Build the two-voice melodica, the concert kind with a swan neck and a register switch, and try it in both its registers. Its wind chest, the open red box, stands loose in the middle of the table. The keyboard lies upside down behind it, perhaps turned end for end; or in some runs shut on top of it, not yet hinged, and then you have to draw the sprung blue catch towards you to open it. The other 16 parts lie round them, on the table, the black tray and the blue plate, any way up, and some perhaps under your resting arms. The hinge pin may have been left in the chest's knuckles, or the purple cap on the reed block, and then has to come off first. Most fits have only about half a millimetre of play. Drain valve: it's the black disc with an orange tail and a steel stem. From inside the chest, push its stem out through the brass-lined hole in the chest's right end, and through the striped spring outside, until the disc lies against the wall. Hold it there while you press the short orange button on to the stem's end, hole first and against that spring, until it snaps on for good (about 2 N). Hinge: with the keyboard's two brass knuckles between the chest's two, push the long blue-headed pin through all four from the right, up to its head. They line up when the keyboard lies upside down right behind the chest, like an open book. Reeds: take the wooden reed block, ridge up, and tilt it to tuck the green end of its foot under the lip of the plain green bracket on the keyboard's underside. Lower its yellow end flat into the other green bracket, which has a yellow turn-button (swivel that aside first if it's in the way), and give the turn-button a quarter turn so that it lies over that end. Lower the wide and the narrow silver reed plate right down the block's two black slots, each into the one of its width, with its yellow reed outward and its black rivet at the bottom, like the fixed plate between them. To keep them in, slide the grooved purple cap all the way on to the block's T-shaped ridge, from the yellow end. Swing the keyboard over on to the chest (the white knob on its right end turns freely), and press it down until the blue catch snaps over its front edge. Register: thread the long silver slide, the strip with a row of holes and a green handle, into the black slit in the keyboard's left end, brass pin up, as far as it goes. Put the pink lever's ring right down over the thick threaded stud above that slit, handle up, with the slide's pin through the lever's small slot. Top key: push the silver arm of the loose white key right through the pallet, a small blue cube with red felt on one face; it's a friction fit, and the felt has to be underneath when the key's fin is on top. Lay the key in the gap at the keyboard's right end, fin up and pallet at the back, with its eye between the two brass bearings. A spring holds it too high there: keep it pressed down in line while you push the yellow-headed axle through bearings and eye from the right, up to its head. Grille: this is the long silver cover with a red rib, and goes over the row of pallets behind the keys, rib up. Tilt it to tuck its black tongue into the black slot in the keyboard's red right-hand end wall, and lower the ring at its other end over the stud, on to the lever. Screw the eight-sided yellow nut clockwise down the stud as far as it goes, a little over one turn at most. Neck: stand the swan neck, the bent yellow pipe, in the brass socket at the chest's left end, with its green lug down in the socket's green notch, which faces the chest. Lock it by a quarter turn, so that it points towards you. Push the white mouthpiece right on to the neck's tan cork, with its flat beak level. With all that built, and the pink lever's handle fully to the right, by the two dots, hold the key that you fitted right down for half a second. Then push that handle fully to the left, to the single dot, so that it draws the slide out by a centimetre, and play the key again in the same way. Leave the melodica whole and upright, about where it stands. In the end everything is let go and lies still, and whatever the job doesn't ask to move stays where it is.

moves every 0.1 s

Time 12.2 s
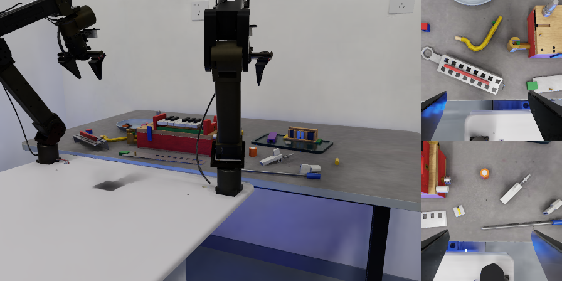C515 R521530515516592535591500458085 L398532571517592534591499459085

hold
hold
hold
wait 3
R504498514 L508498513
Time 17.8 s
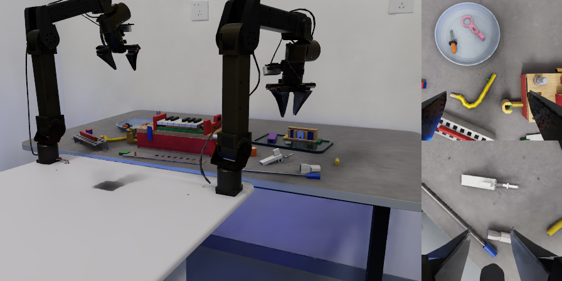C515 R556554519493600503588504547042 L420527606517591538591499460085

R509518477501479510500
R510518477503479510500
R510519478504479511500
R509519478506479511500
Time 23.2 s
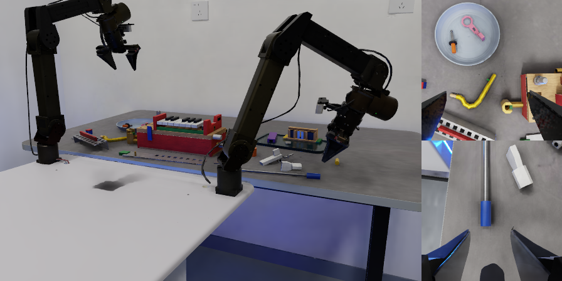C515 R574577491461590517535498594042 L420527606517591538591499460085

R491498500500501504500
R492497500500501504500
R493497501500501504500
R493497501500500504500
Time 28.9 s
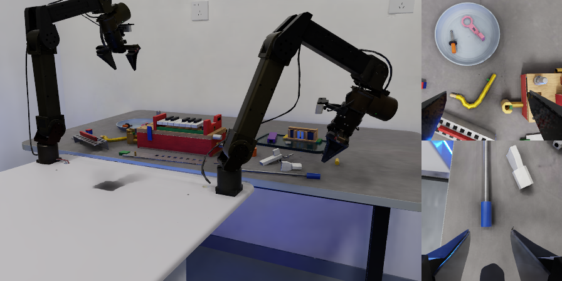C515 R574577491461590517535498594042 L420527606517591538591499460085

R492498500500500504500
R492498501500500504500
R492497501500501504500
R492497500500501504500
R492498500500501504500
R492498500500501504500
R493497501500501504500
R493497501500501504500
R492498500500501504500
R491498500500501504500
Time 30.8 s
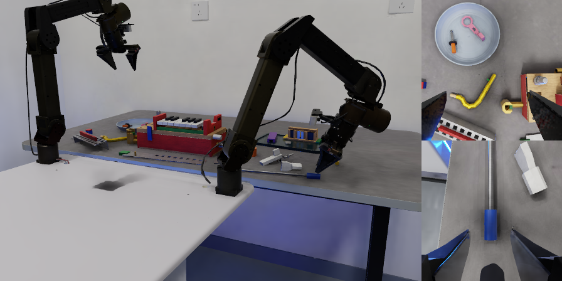C515 R570585491460590517535498594042 L420527606517591538591499460085

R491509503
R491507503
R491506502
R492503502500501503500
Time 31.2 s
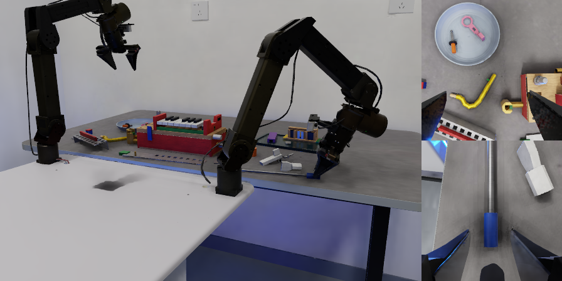C515 R569588492461590517535498594042 L420527606517591538591499460085

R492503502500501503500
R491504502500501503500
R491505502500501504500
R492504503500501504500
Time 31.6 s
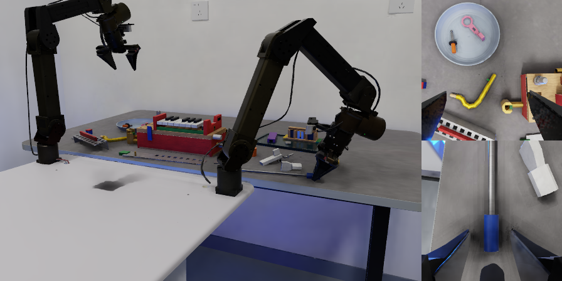C515 R569591492461590516534498594042 L420527606517591538591499460085

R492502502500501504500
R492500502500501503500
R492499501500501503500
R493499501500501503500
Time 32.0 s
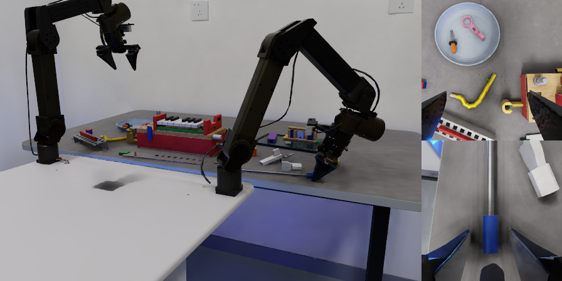C515 R568591492461591517534498594042 L420527606517591538591499460085

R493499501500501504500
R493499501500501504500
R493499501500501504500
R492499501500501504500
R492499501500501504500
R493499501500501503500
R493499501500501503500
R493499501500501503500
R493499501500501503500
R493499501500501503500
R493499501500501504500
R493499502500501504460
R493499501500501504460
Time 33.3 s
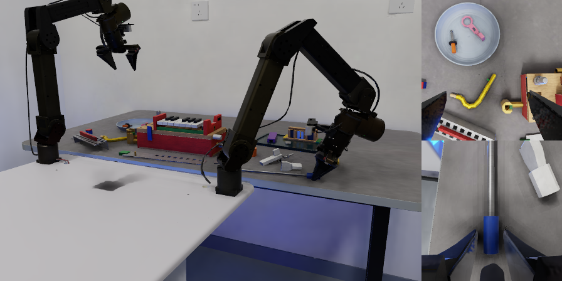C515 R568591492461590516535498594021 L420527606517591538591499460085

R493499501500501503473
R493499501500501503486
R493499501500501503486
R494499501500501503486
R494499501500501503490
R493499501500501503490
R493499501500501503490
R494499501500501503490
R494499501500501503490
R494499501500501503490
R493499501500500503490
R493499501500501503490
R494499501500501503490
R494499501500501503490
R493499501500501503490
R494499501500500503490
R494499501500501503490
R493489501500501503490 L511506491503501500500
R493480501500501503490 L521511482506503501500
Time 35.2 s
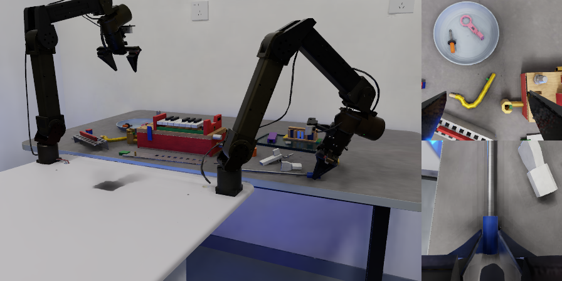C515 R569590493462591517535497594015 L423529603517590539591501458085

R491481501500501504490 L517506487506502500500
R489484502500501506490 L517505490507500500500
R489484504500501506490 L521508486508500500500
R489481506500501505490 L527511479508502500500
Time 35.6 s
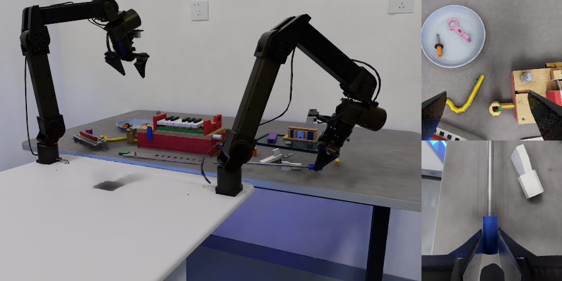C515 R570584493462591517534497594015 L431533596518587545589506454085

R488485504500501505490 L517506488506500499500
R489489514502502505490 L516506489506500498500
R490491524503502504490 L521508485508501498500
R491490531505503503490 L527510480508502498500
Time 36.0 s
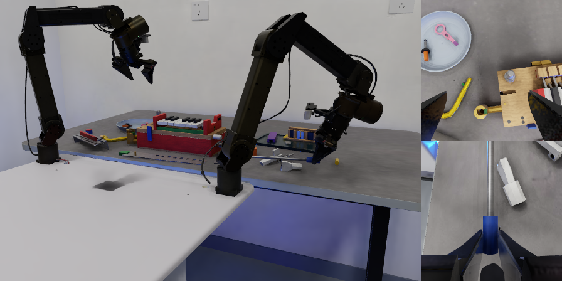C515 R569581499463591519534495594015 L439537589520583551587509451085

R492492521503503503490 L518505489506500498500
R494493522503503503490 L517506489506500497500
R494493528504503502490 L521509484508501497500
R494493536505503502490 L527511479508502497500
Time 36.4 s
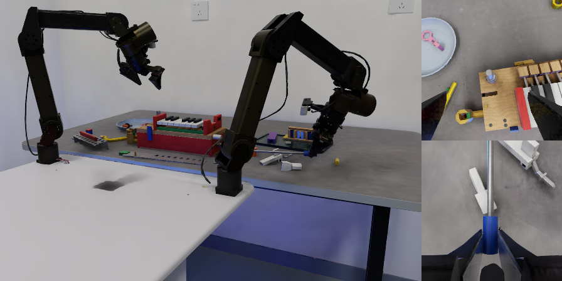C515 R569579509465591523535490593015 L448541582524579557585511448085

R494494525504503503490 L518505488506500497500
R494494524503504503490 L518506489506500496500
R494494528503504503490 L522508485507500496500
R494493535505503503490 L527511479508502495500
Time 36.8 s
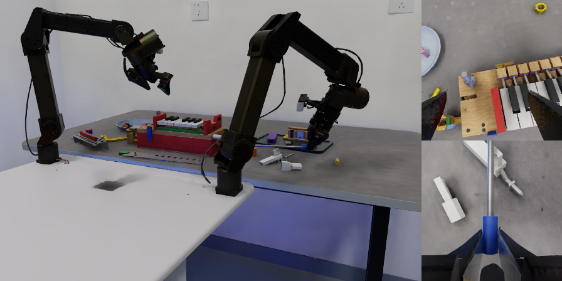C515 R570578519468591527536485592015 L456545576529573561584511447085

R493495524504503504490 L518506488506500496500
R494495523503503503490 L518505489506500495500
R494494529504503503490 L523507485507500494500
R495493536505503502490 L527511479507502494500
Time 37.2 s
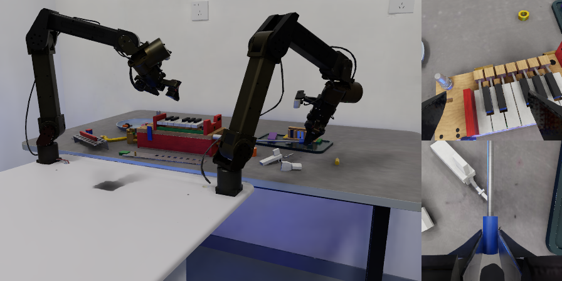C515 R571576529470590532537480591015 L465549569535567565583511445085

R494495524504503503490 L518506487505501495500
R494495522503503503490 L518505488505500494500
R495495525503503503490 L523507484506500493500
R494494532504503503490 L527512479506502493500
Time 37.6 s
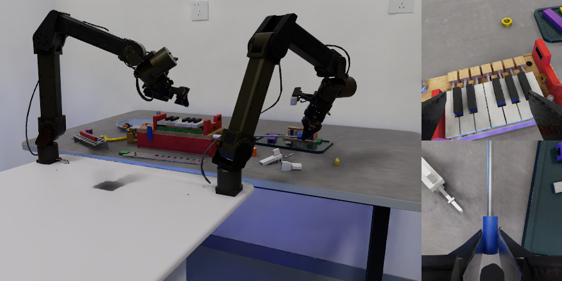C515 R571575539473589536538476589015 L473553562541561568581509443085

R494496522503503504490 L518507486504501494500
R494498516503503504490 L519505487504500493500
R494500515503502504490 L523507483505501492500
R495500517503502503490 L525510481505501492500
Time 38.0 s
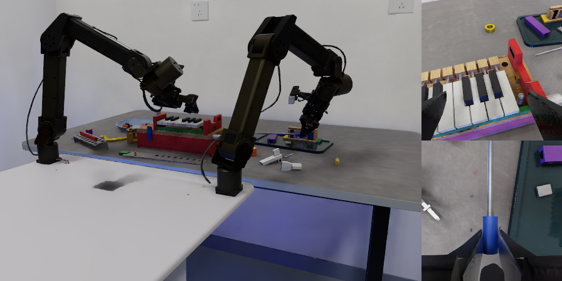C515 R572575545474588539539473588015 L482557555548554569580505440085

R493499514502501503490 L519505486503501494500
R494501508501501504490 L516503490503500494500
R494504503501501504490 L515502490503500494500
R493506502501501504490 L514504491503500495500
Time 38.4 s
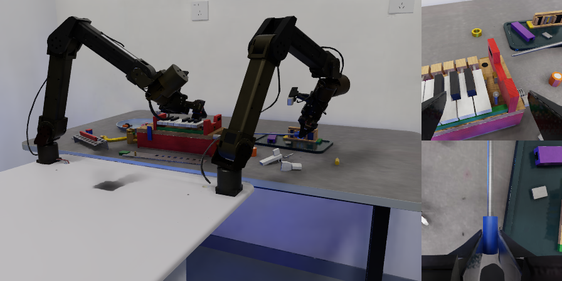C515 R571576547475588539539472588015 L488559550553549570579502439085

R494504502501501504490 L512502492502501496500
R494502503501501504490 L510501494502500496500
R493502502501501505490 L508500496502500497500
R493502502501501505490 L506501496502500498500
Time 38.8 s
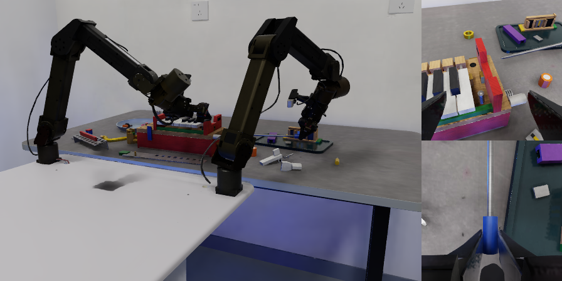C515 R572577548475588540539472588015 L491561547556546569578499438085

R493501502501501504490 L506501497501500498500
R493501502501501504490 L506501496501500498500
R493501502501501504490 L506501496502500498500
R493500502501500504490 L505500497
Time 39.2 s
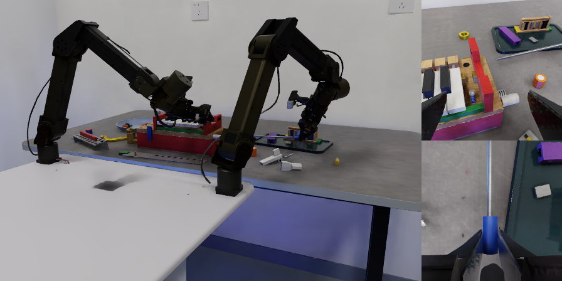C515 R572578548475588540539472587015 L493562545557544569578498437085

R493499501500500504490 L502499500
R493499501501500504490 L501499501
R493500501500500505490
R493499501500500504490
